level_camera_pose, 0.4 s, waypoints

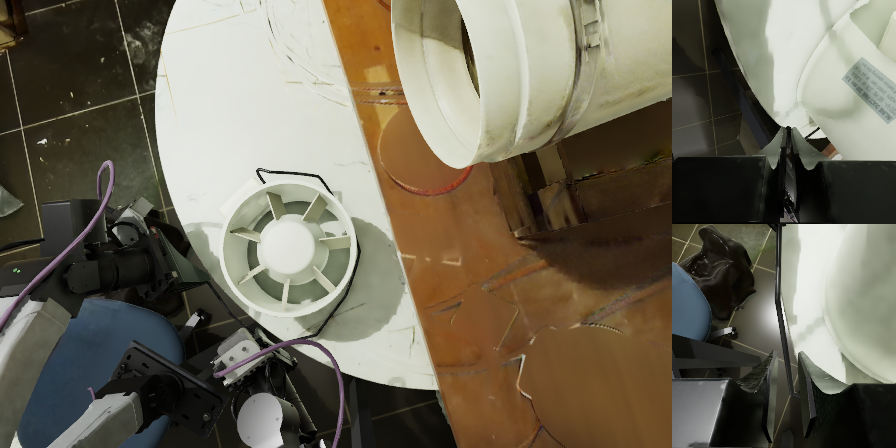R -155 662 -111, -54 50 68, 80 5 60, 18. L -245 651 -8, 49 86 16, 73 -50 46, 4. Camera 761, -2 99 12, 100 2 0
R461666222446550568580505560018 L439663248549586516573450546004

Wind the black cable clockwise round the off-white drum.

R462666220447554565580506560035 L439663249549586513574451545000
